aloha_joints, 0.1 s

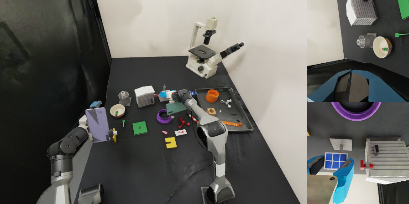R joints 19 120 -102 -2 33 -39, 628 -88 101, 69 17 -70, -23 97 1, 64. L joints 18 54 -59 -34 51 -99, 330 258 268, 87 -16 -47, -47 8 -88, 48. Camera -112 -6 858, 66 1 -75, 1 -100 -1
[0.311, 0.934, -1.024, -0.585, 0.889, -1.727, 0.32, 0.340, 2.103, -1.774, -0.027, 0.579, -0.678, 0.42]

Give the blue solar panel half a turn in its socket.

[0.311, 0.934, -1.024, -0.585, 0.889, -1.727, 0.32, 0.336, 2.117, -1.785, -0.017, 0.572, -0.690, 0.35]
